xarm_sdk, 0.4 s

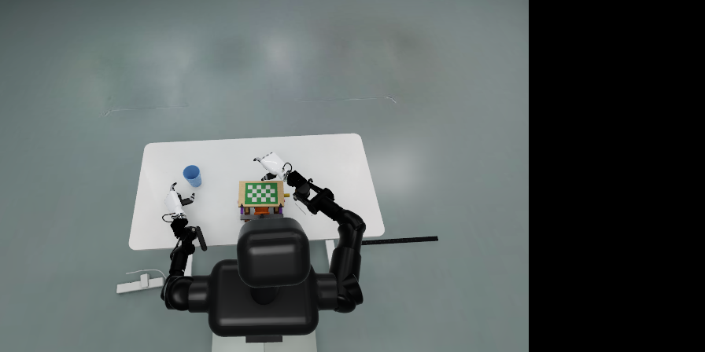R 542 15 167, 2 75 -66, 82 36 45, 83, tips -45 103 189, -38 199 198, -49 123 148, -68 130 138, -88 137 128. L 496 372 64, 86 -41 -30, 49 84 24, 88, tips 34 90 187, 33 207 193, 43 125 148, 65 130 140, 85 134 133. Camera -90 -7 1309, 47 0 -88, -1 -100 0
right.set_servo_cartesian([542.4, 15.3, 167.0, 145.5, -37.4, 136.7])
right.set_gripper_position(751)
right.move_thumb(-44.6, 103.1, 189.3)
right.move_index(-38.1, 198.9, 198.4)
right.move_middle(-49.2, 123.4, 148.5)
right.move_ring(-68.3, 130.0, 137.7)
right.move_little(-87.5, 136.8, 127.8)
left.set_servo_cartesian([496.4, 371.6, 63.8, 141.0, 67.4, 112.9])
left.set_gripper_position(790)
left.move_thumb(34.0, 89.7, 186.9)
left.move_index(33.0, 207.3, 192.8)
left.move_middle(43.3, 125.0, 147.7)
left.move_ring(64.6, 130.2, 140.5)
left.move_little(85.4, 134.2, 133.0)

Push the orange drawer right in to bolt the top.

right.set_servo_cartesian([536.7, 17.9, 166.0, 145.7, -37.3, 136.8])
right.set_gripper_position(798)
right.move_thumb(-44.6, 103.3, 189.3)
right.move_index(-38.2, 198.6, 198.5)
left.set_servo_cartesian([496.3, 371.7, 63.8, 141.0, 67.4, 113.0])
left.set_gripper_position(841)
left.move_thumb(34.0, 89.9, 187.0)
left.move_index(33.1, 207.0, 193.0)
